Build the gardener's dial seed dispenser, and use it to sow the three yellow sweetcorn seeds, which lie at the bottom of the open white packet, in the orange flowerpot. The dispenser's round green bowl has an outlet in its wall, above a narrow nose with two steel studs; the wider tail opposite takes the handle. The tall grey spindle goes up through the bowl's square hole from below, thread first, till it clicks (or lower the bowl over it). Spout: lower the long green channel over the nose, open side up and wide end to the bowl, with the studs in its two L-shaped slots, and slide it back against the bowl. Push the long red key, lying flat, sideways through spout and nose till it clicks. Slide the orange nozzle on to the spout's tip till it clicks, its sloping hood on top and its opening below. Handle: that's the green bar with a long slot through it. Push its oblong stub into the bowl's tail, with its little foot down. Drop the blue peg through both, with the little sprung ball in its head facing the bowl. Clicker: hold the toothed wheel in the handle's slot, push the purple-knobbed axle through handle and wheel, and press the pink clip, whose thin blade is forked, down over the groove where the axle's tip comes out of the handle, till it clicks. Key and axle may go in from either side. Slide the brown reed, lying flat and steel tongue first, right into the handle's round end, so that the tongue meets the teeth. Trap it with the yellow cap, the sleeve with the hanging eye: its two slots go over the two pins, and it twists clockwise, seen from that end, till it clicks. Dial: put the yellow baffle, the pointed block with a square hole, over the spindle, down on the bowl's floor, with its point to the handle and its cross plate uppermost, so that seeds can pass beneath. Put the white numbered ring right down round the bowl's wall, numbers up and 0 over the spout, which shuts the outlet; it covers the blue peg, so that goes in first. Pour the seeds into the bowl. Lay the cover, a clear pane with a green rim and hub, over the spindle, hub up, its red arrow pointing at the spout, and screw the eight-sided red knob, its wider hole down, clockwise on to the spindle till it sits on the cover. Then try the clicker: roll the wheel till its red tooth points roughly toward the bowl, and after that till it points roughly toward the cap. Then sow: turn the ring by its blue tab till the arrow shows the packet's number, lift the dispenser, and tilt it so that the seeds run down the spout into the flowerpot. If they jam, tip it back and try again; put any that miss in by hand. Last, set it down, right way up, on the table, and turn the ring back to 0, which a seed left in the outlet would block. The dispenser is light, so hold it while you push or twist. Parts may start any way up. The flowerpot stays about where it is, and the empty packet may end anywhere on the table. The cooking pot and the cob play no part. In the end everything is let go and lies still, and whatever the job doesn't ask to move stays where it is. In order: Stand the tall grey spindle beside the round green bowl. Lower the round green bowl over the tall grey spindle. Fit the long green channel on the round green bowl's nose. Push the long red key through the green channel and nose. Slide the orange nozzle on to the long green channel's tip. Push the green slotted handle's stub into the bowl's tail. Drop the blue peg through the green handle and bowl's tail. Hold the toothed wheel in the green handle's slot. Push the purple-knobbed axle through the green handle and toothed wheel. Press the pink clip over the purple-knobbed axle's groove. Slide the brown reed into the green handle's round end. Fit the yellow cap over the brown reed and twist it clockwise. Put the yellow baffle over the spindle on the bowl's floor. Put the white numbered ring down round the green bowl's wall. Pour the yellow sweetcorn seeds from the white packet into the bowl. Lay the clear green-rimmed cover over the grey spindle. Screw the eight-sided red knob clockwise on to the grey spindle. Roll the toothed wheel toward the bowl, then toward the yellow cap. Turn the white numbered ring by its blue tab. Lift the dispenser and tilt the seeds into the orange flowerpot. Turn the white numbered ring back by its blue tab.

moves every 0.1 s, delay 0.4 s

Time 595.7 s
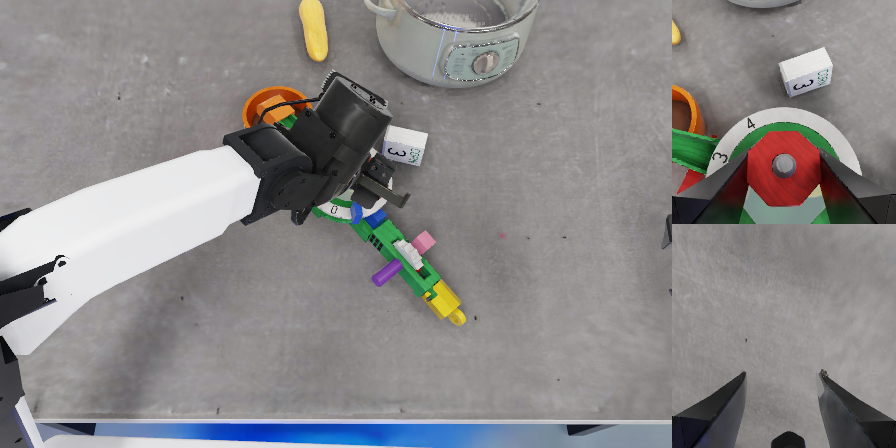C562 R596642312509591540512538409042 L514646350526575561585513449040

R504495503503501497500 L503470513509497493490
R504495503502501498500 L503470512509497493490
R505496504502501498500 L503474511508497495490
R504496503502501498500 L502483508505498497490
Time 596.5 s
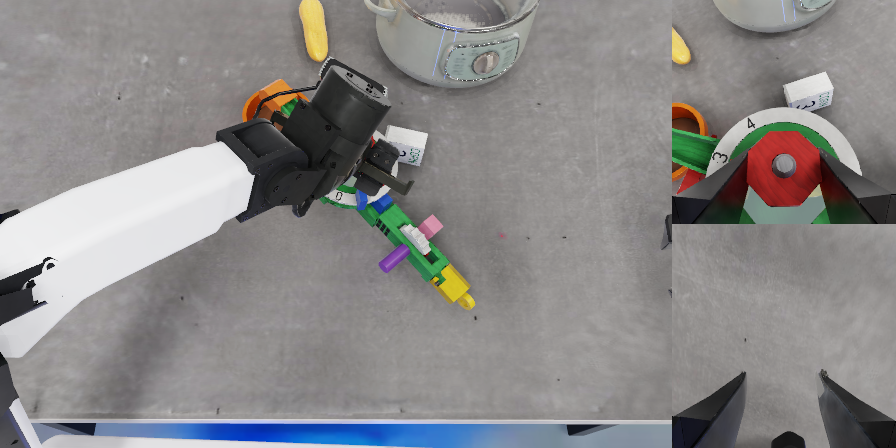C562 R596642312509592539512538408042 L515641352528570566586512451040

R504496504502501498500 L501491503503499498490
R504496504503501498500 L501491503503499498490
R504495503503500497500 L501491504503499498490
R504495503503500497500 L501491504503499498490
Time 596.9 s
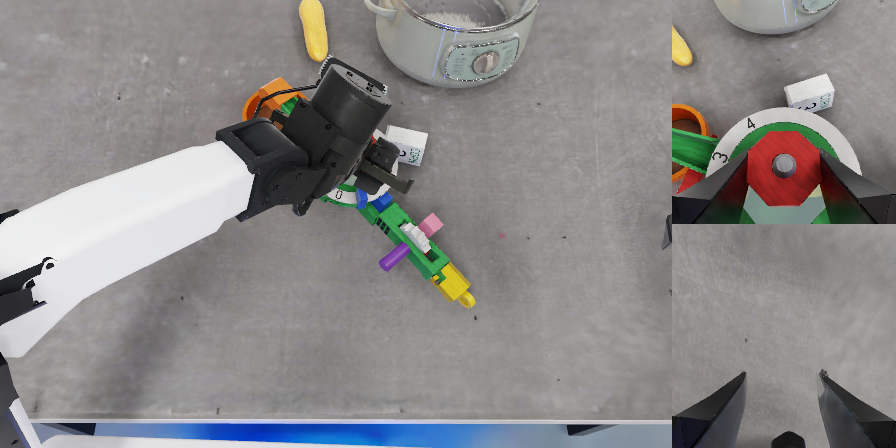C562 R596642312509591540512538409042 L515640352528570566586512451040

R504496504502501498500 L501491503503499498490
R504496504502501498500 L501491503503499498490
R504495503502501498500 L501491504503499498490
R504494503503501497500 L501491504503499498490
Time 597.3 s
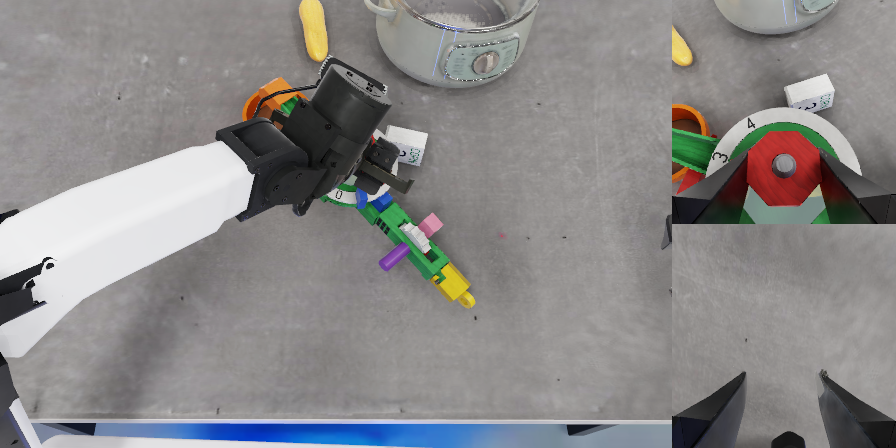C562 R596642312509591540512539409042 L515640352528570566586512451040

R504495503503500497500 L501491503503499498490
R504495503503501497500 L501491503503499498490
R504496503502501498500 L501491503503499498490
R505496504502501498500 L501491504503499498490
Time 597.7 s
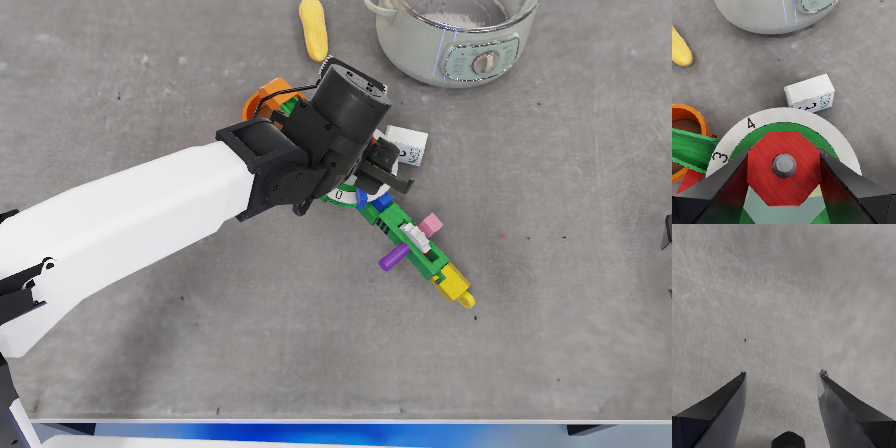C562 R596642312508592539512538408042 L515640352528570566586512451040

R505496504502501498500 L501491504503499498490
R504495503503501498500 L500492503502499498490
R504494503503501498500 L500493503
R504495504503501497500 L500493502
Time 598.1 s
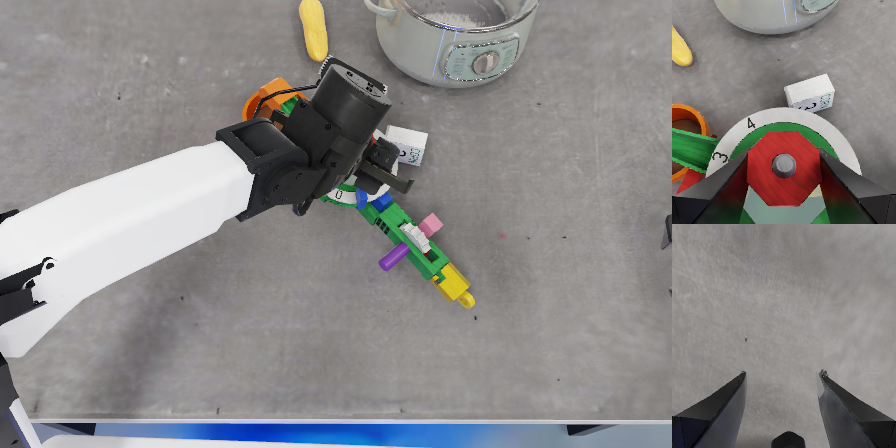C562 R596642312509591540513538409042 L515640352528570566586512451040

R504495504503500498500 L500493502
R504495504503500498500 L500493502
R504495503503501498500 L500493503
R504495504502501498500 L500494503
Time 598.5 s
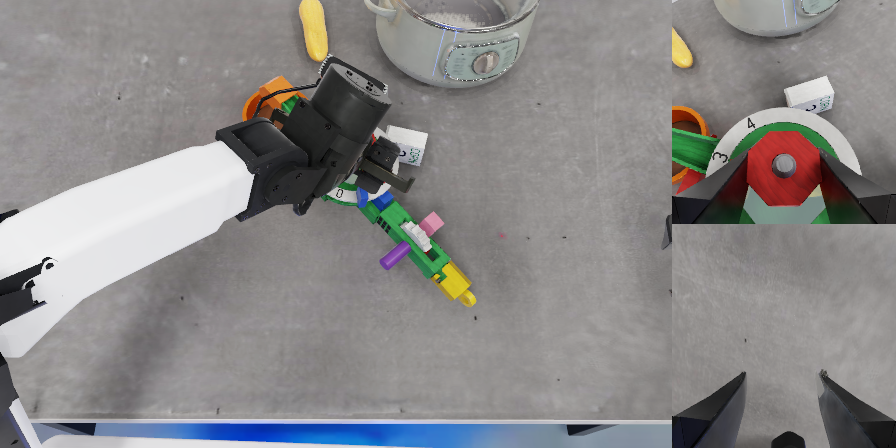C562 R596642312509591539512538408042 L515640352528569566586512451040

R504496504502501497500 L500494502
R504496503502500497500 L500494502
R504495503503501497500 L501494502
R504495503503501498500 L499490505498501496490
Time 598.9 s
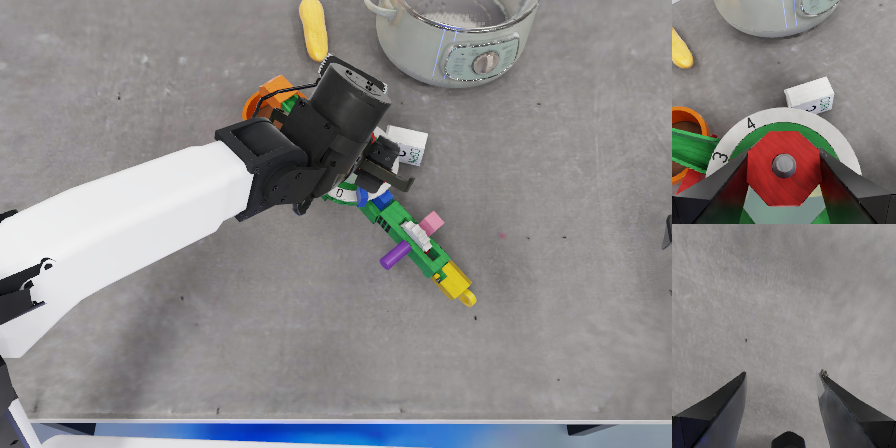C562 R596642312509591540512539409042 L515640352528569566586512451040

R504496503502501498500 L497486507495503493490
R504496503502501498500 L496487509492503490490
R504496503502501498500 L496489507491502490490
R504496503503501498500 L497492505489501490490
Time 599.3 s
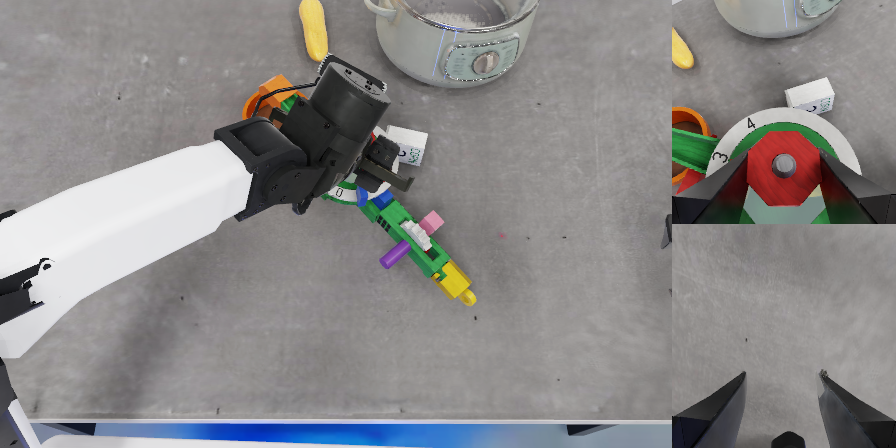C562 R596642312509591540513538409042 L515639352528569566586512451040

R504496503503501498500 L498495505488501489490
R504495503503501498500 L497497505488501489490
R504495504502500498500 L496498506488501489490
R504496504502500498500 L497495506488502489490
